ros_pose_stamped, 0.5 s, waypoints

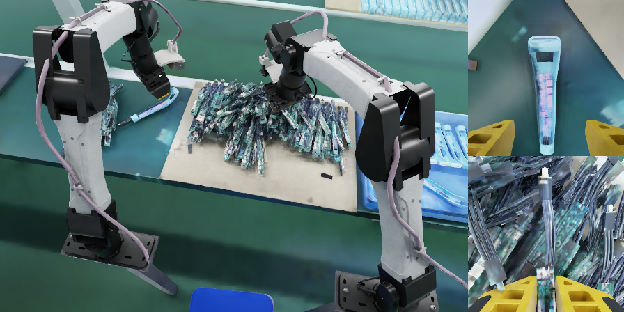R 421 -31 100, 25 8 -97, 57 -82 8, 12. L 432 325 81, 3 -6 -100, -69 -73 2, 52. Camera -122 -5 718, 50 10 -86, 18 -98 0
right_pose: {position: {x: 0.4209, y: -0.0310, z: 0.0998}, orientation: {x: -0.944, y: -0.303, z: -0.132, w: 0.002}}
right_gripper: {position: 0.0117}
left_pose: {position: {x: 0.4315, y: 0.3247, z: 0.0808}, orientation: {x: 0.929, y: -0.369, z: 0.026, w: 0.023}}
left_gripper: {position: 0.0518}

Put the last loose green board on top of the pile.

right_pose: {position: {x: 0.4262, y: -0.0375, z: 0.0984}, orientation: {x: -0.943, y: -0.298, z: -0.147, w: 0.009}}
right_gripper: {position: 0.0000}
left_pose: {position: {x: 0.4425, y: 0.3228, z: 0.0656}, orientation: {x: 0.925, y: -0.378, z: 0.025, w: 0.017}}
left_gripper: {position: 0.0510}
